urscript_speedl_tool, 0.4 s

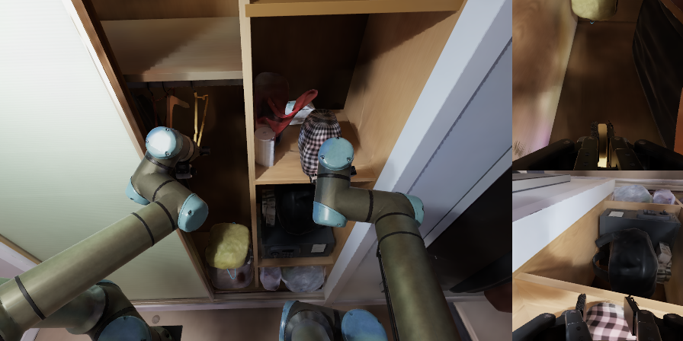R 240 637 554, 23 85 48, -96 27 -2, 43. L -227 594 655, -1 73 69, -100 0 -3, 9. Camera 1962, -2 73 69, 100 2 0

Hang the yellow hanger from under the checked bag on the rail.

speedl(in_tool([0.000, 0.000, 0.000, 0.00, 0.00, 0.00]), a=5) # right
rq_move(128) # right
speedl(in_tool([0.000, 0.000, 0.000, 0.00, 0.00, 0.00]), a=5) # left
rq_move(115) # left
